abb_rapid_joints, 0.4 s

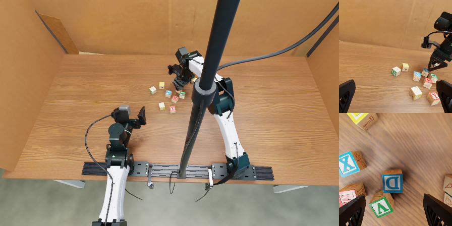R joints 26 142 131 -68 -6 -25, 469 -3 66, 13 17 -98, 78 -62 -1, 68. L joints 0 0 2 -7 8 -10, 239 223 183, 99 -13 -9, -12 -98 18, 98. Camera -196 30 930, 49 3 -87, 3 -100 -1
T_ROB_R: MoveAbsJ [26.2,142.1,131.0,-67.7,-5.9,-25.0], vmax, fine, tool0;
T_ROB_R: g_MoveTo 67.6;
T_ROB_L: MoveAbsJ [0.5,0.2,2.3,-7.1,8.1,-9.9], vmax, fine, tool0;
T_ROB_L: g_MoveTo 98.0;

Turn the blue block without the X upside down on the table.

T_ROB_R: MoveAbsJ [26.5,142.4,131.2,-67.4,-6.1,-25.2], vmax, fine, tool0;
T_ROB_R: g_MoveTo 66.2;
